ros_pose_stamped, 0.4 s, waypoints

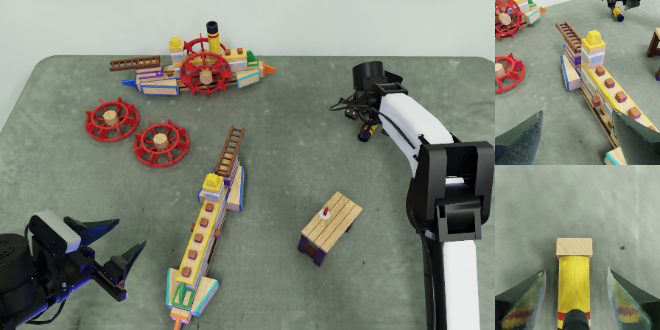R 607 -321 33, 50 -35 -79, -56 -83 2, 50. L 231 186 174, 72 -54 -44, -60 -80 0, 59. Camera -7 -8 715, 57 0 -82, 1 -100 0
right_pose: {position: {x: 0.6067, y: -0.3214, z: 0.0327}, orientation: {x: 0.906, y: -0.273, z: 0.307, w: 0.102}}
right_gripper: {position: 0.0503}
left_pose: {position: {x: 0.2315, y: 0.1860, z: 0.1742}, orientation: {x: 0.806, y: -0.268, z: 0.500, w: 0.167}}
left_gripper: {position: 0.0592}

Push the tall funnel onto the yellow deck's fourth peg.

right_pose: {position: {x: 0.6135, y: -0.3239, z: 0.0148}, orientation: {x: 0.905, y: -0.273, z: 0.313, w: 0.093}}
right_gripper: {position: 0.0104}
left_pose: {position: {x: 0.2313, y: 0.1855, z: 0.1739}, orientation: {x: 0.807, y: -0.264, z: 0.501, w: 0.168}}
left_gripper: {position: 0.0595}
